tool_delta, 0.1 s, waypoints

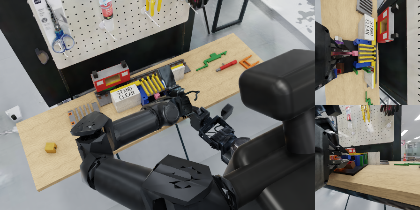R 99 917 627, -67 7 74, 3 100 -7, 15. L 21 903 632, -28 78 56, 89 0 45, 9. Camera 1080, 0 83 56, 100 0 0

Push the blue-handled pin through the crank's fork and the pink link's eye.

R499500500500500499485 L500501498500500500491
